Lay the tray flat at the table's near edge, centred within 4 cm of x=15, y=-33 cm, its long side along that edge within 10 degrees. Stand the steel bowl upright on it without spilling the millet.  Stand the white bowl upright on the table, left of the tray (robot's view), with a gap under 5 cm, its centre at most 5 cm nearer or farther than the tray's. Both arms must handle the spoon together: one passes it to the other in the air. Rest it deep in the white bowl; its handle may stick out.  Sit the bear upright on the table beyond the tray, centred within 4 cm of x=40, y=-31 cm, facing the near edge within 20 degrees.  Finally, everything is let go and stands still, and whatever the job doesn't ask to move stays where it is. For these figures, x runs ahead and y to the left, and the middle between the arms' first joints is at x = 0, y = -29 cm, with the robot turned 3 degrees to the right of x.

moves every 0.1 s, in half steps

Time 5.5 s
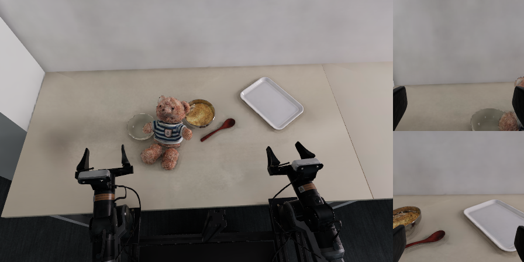C563 R572675332476513596597513522100 L427673325486489598598512515099

R507492511486506502500 L497502512485500496500
R515484522472512501500 L495504523473500491500
R520478536460518505500 L494506535462498486500
R523476542456520505500 L493508541458498485500
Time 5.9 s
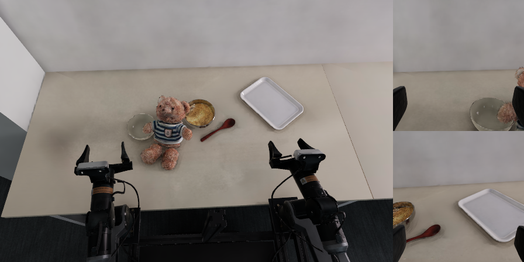C563 R574673336482527595598517513100 L427675329485505599598511514099

R526484549455520507500 L493514547456498483500
R528488553455520509500 L494518549456498481500
R531496559455520511500 L496524553457498481500
R533500563457518513500 L496528555457498479500
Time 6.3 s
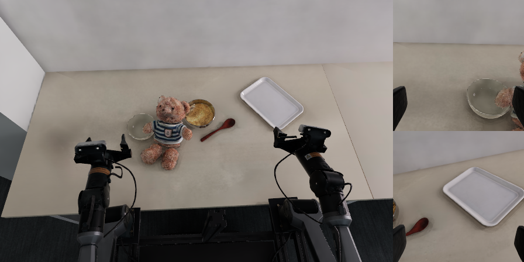C563 R580672346492550586597523496100 L426678336486531594599505513099

R536508564457518513500 L499536559457498479500
R538512566457518515500 L499540559457500481500
R542520566459520515500 L499546559457500481500
R548524563462520517500 L501550558458500483500
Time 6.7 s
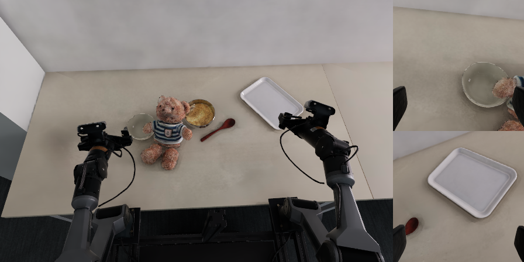C563 R587675358496569573594528479100 L426686345490555583599498513099

R551532560464520516500 L502556556458500483500
R553536556464518516500 L502560554460500483500
R552540552466518518500 L504560548464498482500
R552542550468518520500 L505562544466498482500
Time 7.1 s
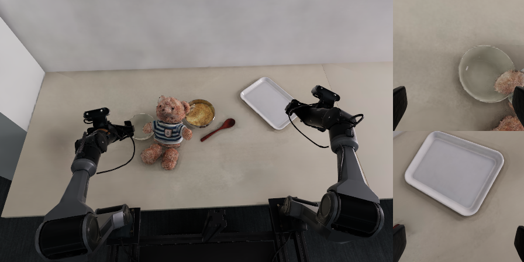C563 R597683368496582557588529463100 L426697354496573568599492514099

R553546544470518520500 L504552536472500485500
R553550542470518520500 L504548532474500487500
R550550534472518519500 L505544526479500488500
R548548531476516519500 L505538522483500490500
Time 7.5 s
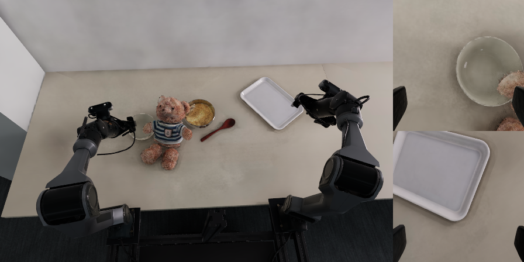C563 R607692374493590543581531450100 L427705358501582557598488516099

R532532518484512514500 L504524514489500493500
R526528513485510512500 L503520512489500495500
R523526511487508512500 L503520512489500495500
R521524512489506509500 L503518510491500495500
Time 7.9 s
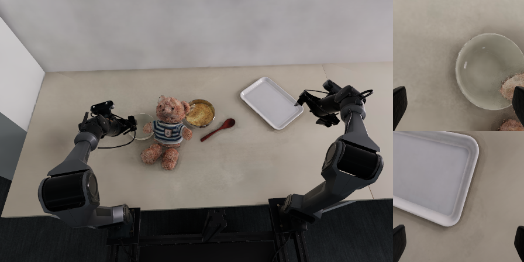C563 R612698377490593536576531443100 L427708360503585552598487517099

R519524508491506509500 L503512506493500495500
R517520506491506509500 L502506502
R515516506493506509500
R511514505493504507500
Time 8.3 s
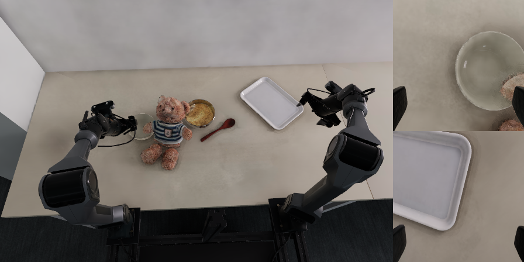C563 R615702378488594533573531440100 L427709360504586551598486517099

R511512505495504507500
R510512503495504507500
R510512503495506507500
R508512503495504507500
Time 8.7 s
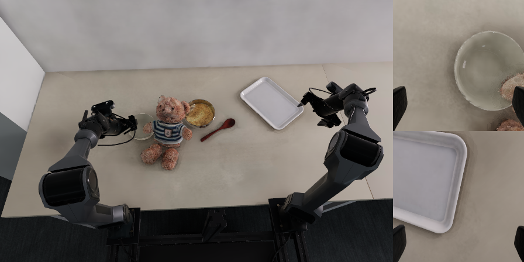C563 R617704378486594530572531437100 L427709360505586550597485517099

R506508503496504504500
R502504502
hold
hold
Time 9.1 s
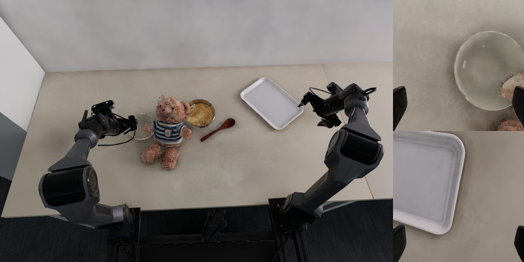C563 R617705378486594530571531436100 L427709360505586550597485517099

hold
R493524513492506503460 L499510510487502495460
R487548526486512504460 L496522517475504491460
R484564532482514504460 L494532521466506488460
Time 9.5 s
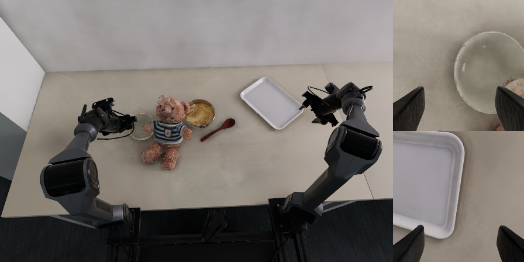C563 R616710380484595526567530432059 L427711362508590543597483517059

R482568534482514502472 L494536521462508486476
R488560534486512500485 L496542519462508486490
R490552533488510497500 L498544516464508486500
R497532523494506497500 L499530508475506491500
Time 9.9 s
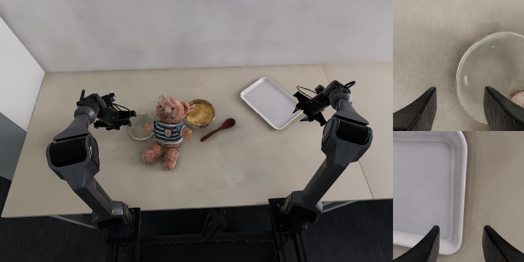C563 R613720385484597518561524425038 L426718366517595524596478518043

R498526518 L502530502488504497500
R500524514498502496500 L506530499
R500522514 L504526502
R499522510 L504526502
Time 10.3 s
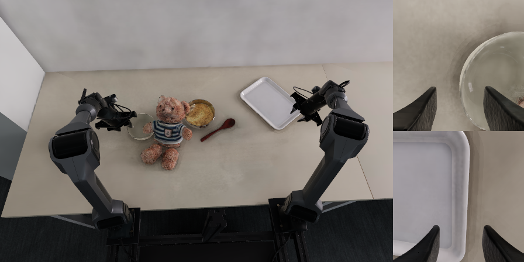C563 R612724386484597516560522423038 L426722367518596520596478519043

R501520508 L506526501
R503518508 L508524501
R503516506 L508520501
R500510502 L508518501
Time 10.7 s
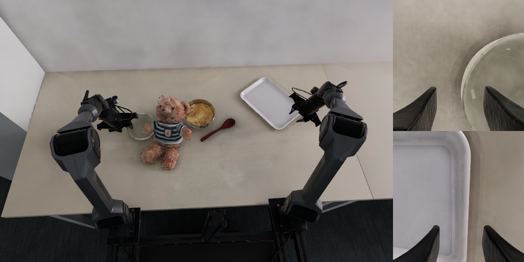C563 R613727387485598516559522423038 L427725367518596520596478518043

R500506502 L508520501
R500506500 L508522501
R500506500 L506518499
R500504500 L506512499
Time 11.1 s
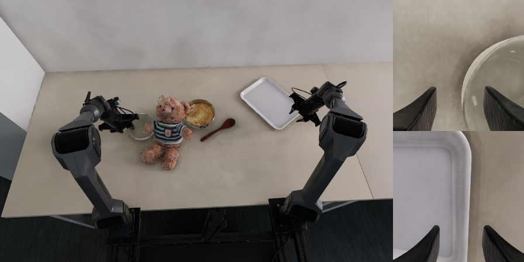C563 R613727388485597517559522423038 L427728367518596520596478518043

R498504498 L506506497
R500504498 L504504498
L504504498
L506504497
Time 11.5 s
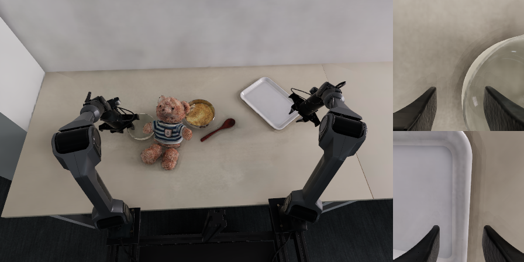C563 R612727388486598517560522423038 L427728367518596520596478518043

L504504498
hold
hold
hold
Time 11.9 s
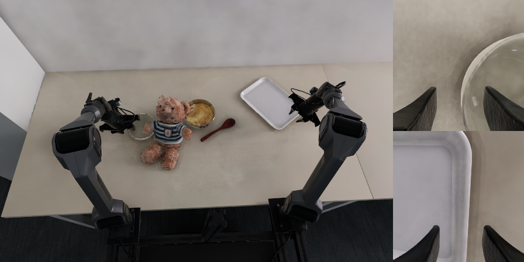C563 R612727387486598517561522423038 L428729367518596520596479518043

hold
R500506500
R502512500
R502512500
R502514500
R502514500
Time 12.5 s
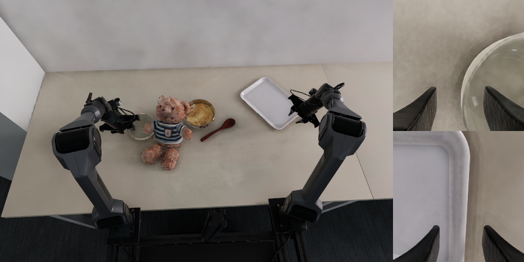C563 R613730387486598516561521424038 L428729367518596520596479518043

R502512502
R500514502
R500514502
R500512502
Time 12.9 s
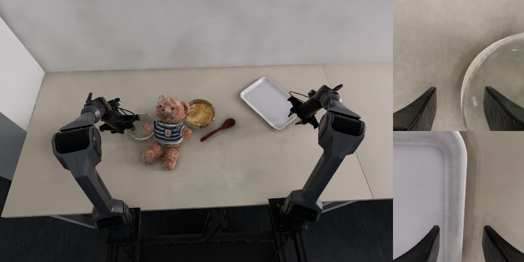C563 R613732387487598516562521424038 L428729367518596520596479518043

R500514502
R498514502
R498512502
R498512502
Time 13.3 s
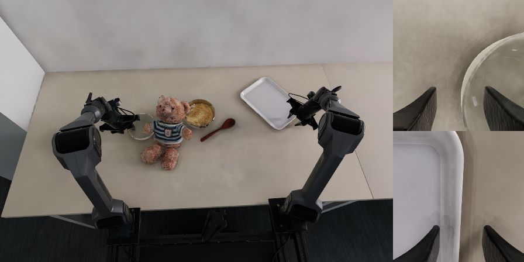C563 R613735387487598516562520424038 L428729367518596520596479518043

R496514504
R496512502
R496512502
R496514502
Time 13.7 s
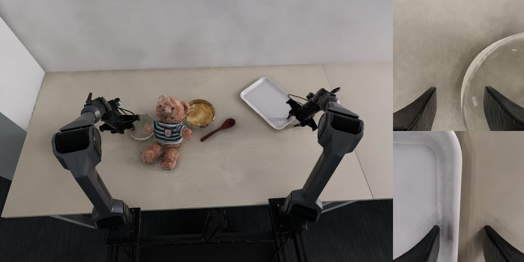C563 R613736387487598516562520424038 L428729367518596520596479518043

R500500500500500500500
R500500500
hold
hold
R498502500500500502462 L500500502500500500460
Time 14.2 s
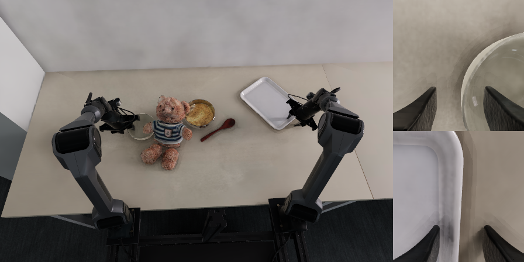C563 R613736387487598516562521424030 L428729367518596520596479518035

R498504500500500502462 L500500500500500500460
R500508498498502500478 L500500500500500500473
R501510494498500500486 L500500500500500500493
R501510494498500500486
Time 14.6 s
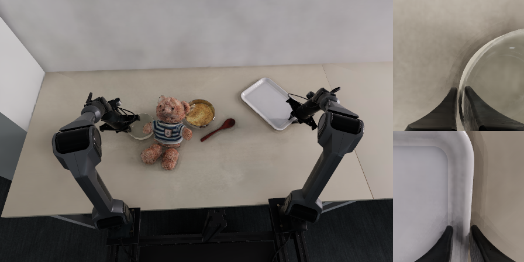C563 R613736388487598517562522424015 L428729367518596520596478518005

R501510494498500500486
R497484492509502509490 L496492500503500510500
R493456491520502520490 L490482501507500521496
R484436488531504527490 L486474500512500535496
R479420492538506530488 L480468500515498541496
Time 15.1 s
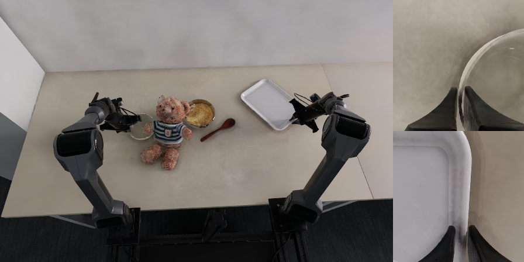C563 R611732385477594526557535426010 L427727366507597523598489517005

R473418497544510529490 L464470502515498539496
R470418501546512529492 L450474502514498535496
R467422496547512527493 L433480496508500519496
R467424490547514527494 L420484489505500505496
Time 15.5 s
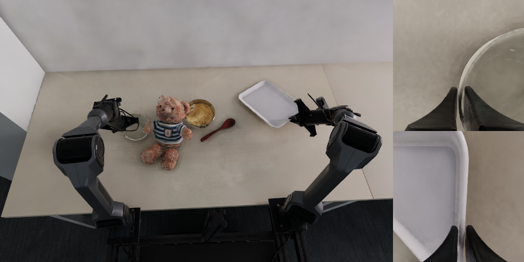C563 R606722382465581547544558432006 L420724365492596527599504516005

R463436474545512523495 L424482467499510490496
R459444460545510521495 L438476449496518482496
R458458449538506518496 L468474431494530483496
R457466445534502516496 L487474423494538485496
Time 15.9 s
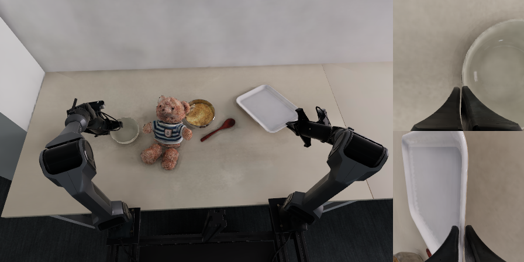C563 R600720372461569561534573440005 L409720358501596528600497507000

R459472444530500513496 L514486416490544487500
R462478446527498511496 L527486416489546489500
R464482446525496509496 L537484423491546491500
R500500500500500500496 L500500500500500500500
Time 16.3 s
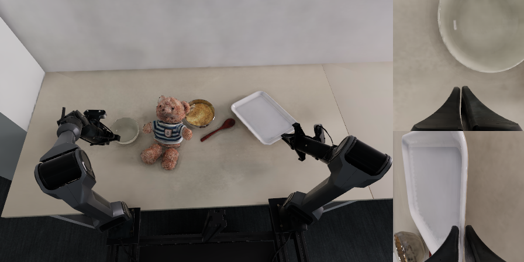C563 R594722360457563565531577445005 L412717347512597522598491483000

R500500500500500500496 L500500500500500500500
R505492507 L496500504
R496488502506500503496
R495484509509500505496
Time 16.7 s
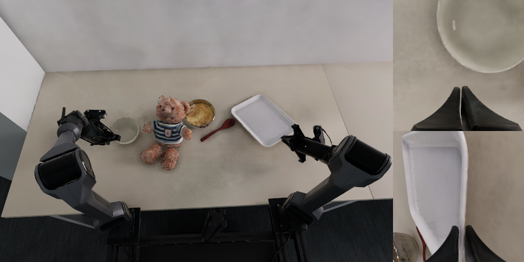C563 R594723360458566563533575443005 L412718347512597523598491485000

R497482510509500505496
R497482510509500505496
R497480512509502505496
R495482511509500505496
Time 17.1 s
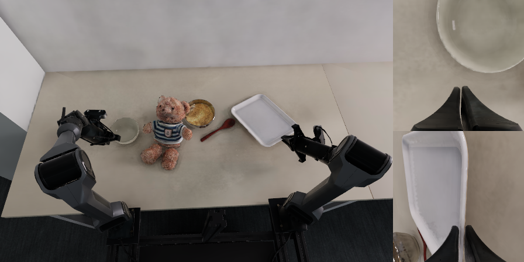C563 R594723360458565563532576443005 L412718347512597523598491484000

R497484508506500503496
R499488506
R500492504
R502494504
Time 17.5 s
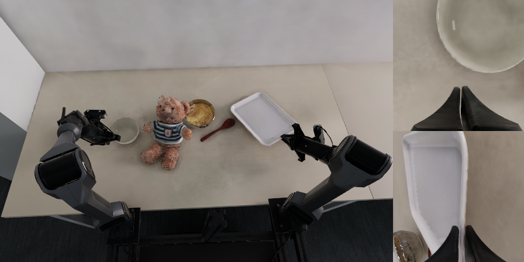C563 R593722360457563564531577445005 L412718347512597523598491484000

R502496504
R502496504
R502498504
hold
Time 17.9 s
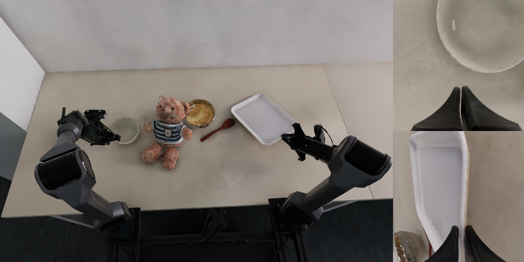C563 R594721361457563565531578445005 L412718347512597523598491484000

hold
hold
hold
R497476490511502507496 L493498523495488495540
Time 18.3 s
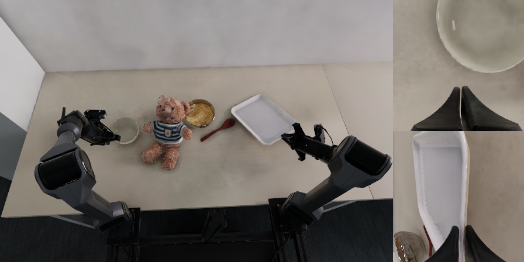C563 R594721361457562565531578446005 L412717348512597523598491485005

R494450481522506514496 L485496548492476487540
R485454455524510513496 L479490565488466481530
R474470437521514512496 L480488567485460478510
R465496424515506508496 L490506554488466481500
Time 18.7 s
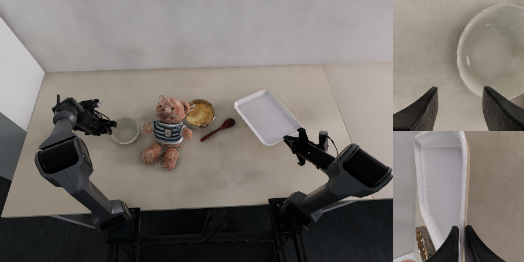C563 R592714354458551575521586453005 L409716358516597520599484501040

R461510422511496505496 L500528538490474485500
R455516425510482503496 L509546523495486491500
R447520424511470505496 L512552515497492492500
R438522421511460507496 L514548515500496496500
